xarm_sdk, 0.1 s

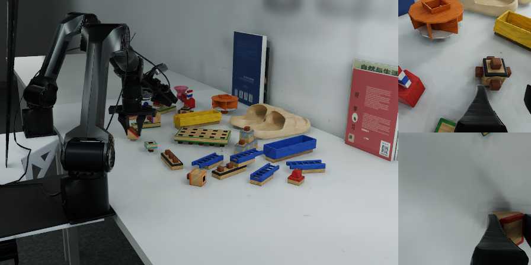R 239 104 28, 12 23 -97, 84 -55 -3, 31. L 461 317 52, 60 -63 -50, -73 -68 0, 46. Camera -200 -1169 451, 44 84 -30, 89 -46 1
right.set_servo_cartesian([238.9, 103.9, 27.9, -178.2, -14.8, 56.2])
right.set_gripper_position(262)
left.set_servo_cartesian([460.6, 317.3, 52.3, -179.6, -60.2, -47.2])
left.set_gripper_position(393)

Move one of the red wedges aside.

right.set_servo_cartesian([238.2, 103.6, 23.7, -178.1, -14.6, 56.4])
right.set_gripper_position(0)
left.set_servo_cartesian([460.6, 317.5, 52.3, -179.6, -60.2, -47.2])
left.set_gripper_position(402)
